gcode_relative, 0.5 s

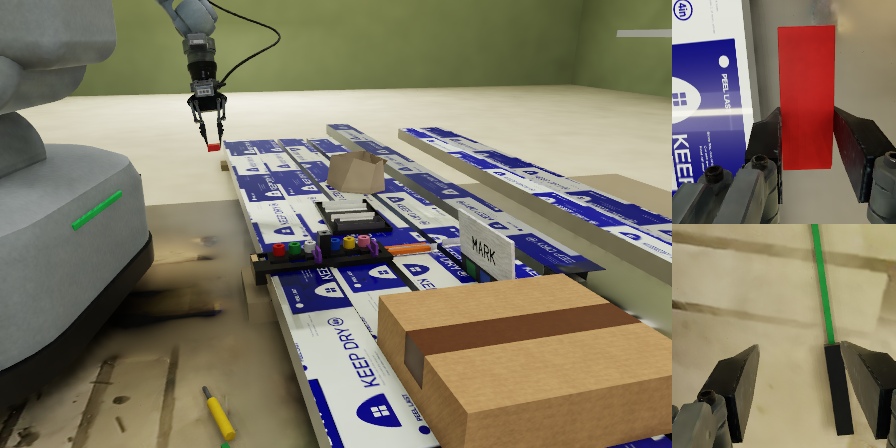R 34 -468 196, 18 17 -97, 40 -91 -9, 48. L 94 509 206, 14 -28 -95, -98 -20 -8, 28. Camera 379 -722 448, 1 94 -34, 100 -1 0

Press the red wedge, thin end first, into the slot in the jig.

T1 G91 G1 X34.4 Y52.5 Z63.9 A4.0 B2.6 C-6.4 S48.4
T2 G91 G1 X30.1 Y-47.4 Z54.8 A-4.8 B-5.7 C0.6 S14.9
